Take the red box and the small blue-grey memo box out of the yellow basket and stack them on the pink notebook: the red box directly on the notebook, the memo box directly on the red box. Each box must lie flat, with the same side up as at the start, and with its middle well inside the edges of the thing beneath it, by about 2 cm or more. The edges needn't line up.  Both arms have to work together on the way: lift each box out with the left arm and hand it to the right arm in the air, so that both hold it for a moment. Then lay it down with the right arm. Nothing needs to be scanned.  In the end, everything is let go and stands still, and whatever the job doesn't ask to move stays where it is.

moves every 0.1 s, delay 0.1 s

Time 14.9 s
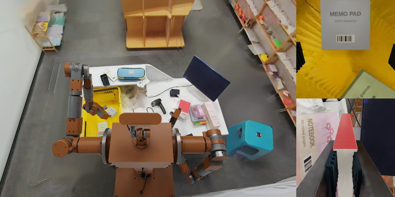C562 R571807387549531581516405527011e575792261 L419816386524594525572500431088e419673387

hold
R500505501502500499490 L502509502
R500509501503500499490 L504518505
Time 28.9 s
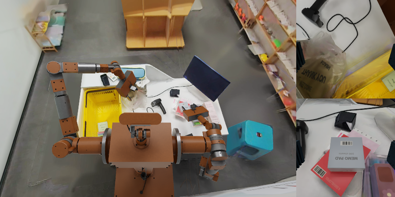C562 R585793388479561576597501526088e597794269 L479757396530594485457500410088e388661380

hold
hold
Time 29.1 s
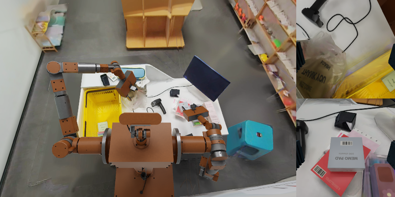C562 R585793388479561576597501526088e597794269 L479757396530594485457500410088e388661380

done
